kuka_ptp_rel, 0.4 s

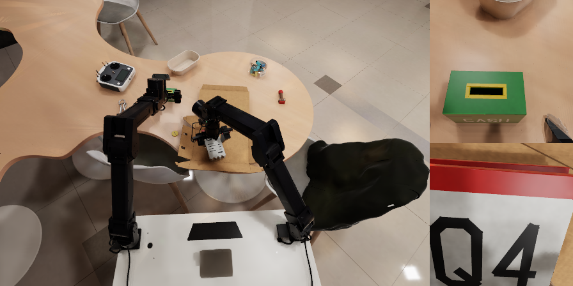R joints 38 139 121 -72 2 26, 378 -10 26, -1 -2 -100, 23 -97 2, 70. L joints -11 132 102 -3 -2 -2, 637 203 76, 80 -10 -60, -12 -99 1, 87. Camera -145 12 875, 53 -3 -85, -5 -100 1

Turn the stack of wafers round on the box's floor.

R: PTP_REL {A1 -0.01, A2 -0.74, A3 -1.37, A4 1.05, A5 -0.18, A6 40.17}
R: GRIP(63.8)
L: PTP_REL {A1 0.18, A2 4.23, A3 5.02, A4 -0.75, A5 0.05, A6 0.03}
L: GRIP(87.8)
